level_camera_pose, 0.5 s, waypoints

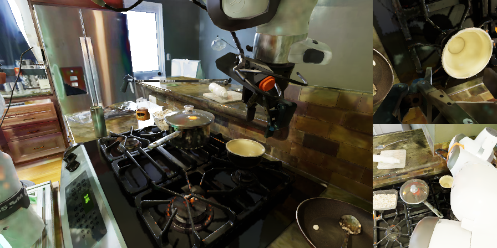R 179 178 437, 3 97 26, -35 -23 91, 70. Camera 394, 0 36 93, 100 1 0
R545544359503597526465477591070

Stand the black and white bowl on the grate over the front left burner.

R548568364490596528467471590070
